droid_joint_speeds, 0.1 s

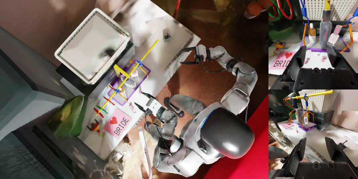R joints 2 -54 24 31 61 -39 55, 252 -242 127, 73 66 -18, 67 -74 -2, 50. L joints -17 25 -57 -25 -33 15 73, 285 47 136, 96 8 -27, 8 -100 -2, 51. Camera 246 141 1170, 8 -11 -99, -78 -63 0

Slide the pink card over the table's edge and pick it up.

[0.00, 0.00, 0.00, 0.00, 0.00, 0.00, 0.00, 0.39, 0.28, 0.44, 0.25, -0.39, -0.42, 0.03, -0.01, 0.37]
